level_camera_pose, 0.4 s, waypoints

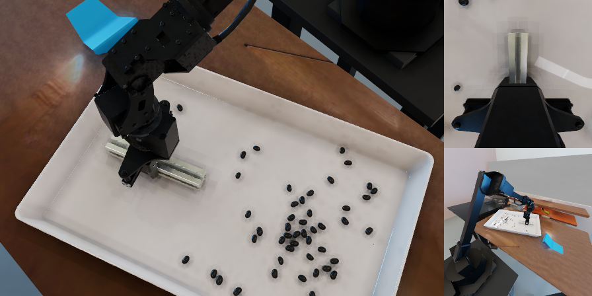R -83 518 257, 0 100 0, -40 0 -91, 20. Camera 533, 0 89 47, 100 0 0
R479629314500600500460500409020

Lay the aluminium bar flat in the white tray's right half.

R479629315501600500459501409000
